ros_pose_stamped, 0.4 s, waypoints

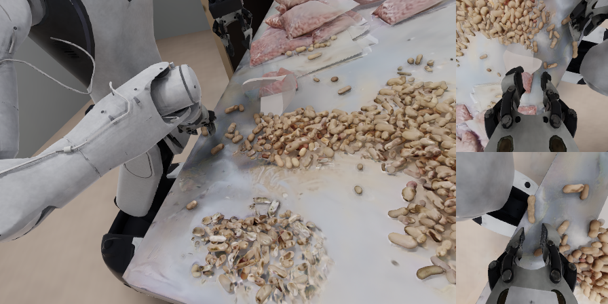R 147 -47 45, -25 53 -81, 90 43 0, 32. L 267 85 185, 14 -37 -92, -97 -22 -6, 33. Camera 507 -574 476, -39 65 -65, 92 24 -31
right_pose: {position: {x: 0.1470, y: -0.0473, z: 0.0447}, orientation: {x: -0.506, y: -0.806, z: -0.164, w: 0.259}}
right_gripper: {position: 0.0320}
left_pose: {position: {x: 0.2673, y: 0.0851, z: 0.1855}, orientation: {x: 0.761, y: -0.616, z: 0.176, w: 0.102}}
left_gripper: {position: 0.0331}

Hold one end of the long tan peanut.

right_pose: {position: {x: 0.1446, y: -0.0459, z: 0.0427}, orientation: {x: -0.509, y: -0.802, z: -0.167, w: 0.263}}
right_gripper: {position: 0.0319}
left_pose: {position: {x: 0.2658, y: 0.0826, z: 0.1855}, orientation: {x: 0.760, y: -0.618, z: 0.176, w: 0.103}}
left_gripper: {position: 0.0329}
